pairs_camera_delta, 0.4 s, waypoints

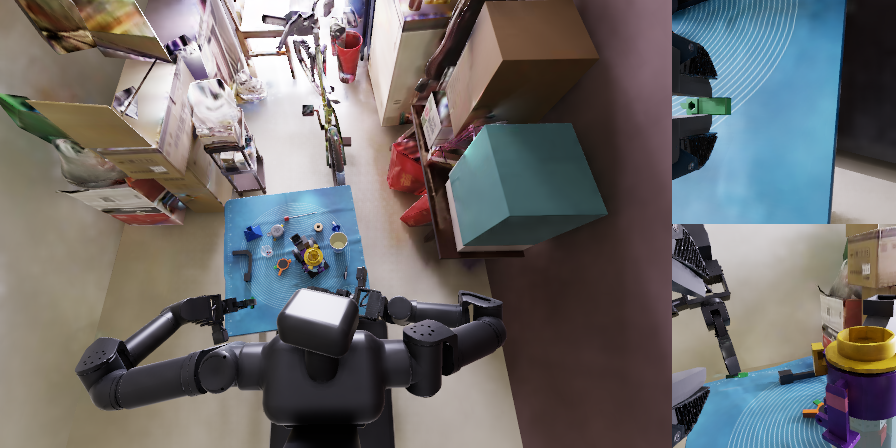R -98 260 1057, -92 -8 39, 30 48 83, 62. L -370 344 1215, 41 15 90, -88 34 34, 15. Camera 1341, -1 -35 -94

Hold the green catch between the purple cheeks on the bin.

R: position x=+0 y=+0 z=+0 grip=+1 | L: position x=+16 y=-16 z=-1 rotation rx=-2.0 ry=+3.2 rz=-17.5 grip=-15
